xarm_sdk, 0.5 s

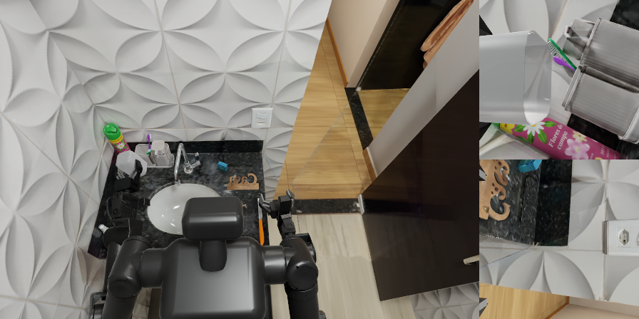R 358 -228 106, 95 15 -28, 16 -99 2, 107. L 454 372 193, 99 4 13, 1 93 -38, 75. Camera -154 -47 1223, 51 -3 -86, -3 -100 2
right.set_servo_cartesian([357.8, -228.5, 105.5, 176.1, -73.9, 12.8])
right.set_gripper_position(850)
left.set_servo_cartesian([453.7, 371.7, 193.1, -71.0, 66.6, -70.1])
left.set_gripper_position(597)

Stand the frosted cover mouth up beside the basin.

left.set_servo_cartesian([448.4, 371.8, 186.4, -82.6, 22.2, -84.5])
left.set_gripper_position(542)
